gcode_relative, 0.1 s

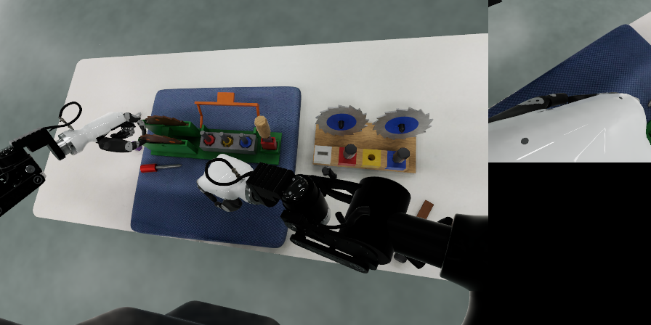R 273 58 161, -48 44 -76, 57 81 11, 0, tips -37 136 215, -32 151 203, -40 120 159, -60 125 150, -80 130 142. L 409 267 138, -4 -81 -58, 100 -3 -3, 3, tips 36 135 218, 33 155 206, 41 123 159, 61 128 151, 82 135 145. Camera 228 -136 745, 22 23 -95, 14 -97 -20

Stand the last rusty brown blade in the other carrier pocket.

T2 G91 G1 X0.6 Y-0.1 Z-0.5 A0.0 B0.0 C0.0 S0.0
